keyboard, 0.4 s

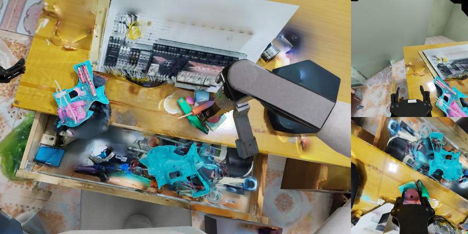R 206 816 204, 0 100 0, -94 0 -34, 44. L -326 726 306, 21 57 79, 96 1 -27, 70. Camera 966, 12 97 23, 99 -12 0

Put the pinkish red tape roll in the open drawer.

R> r15 s2 x6
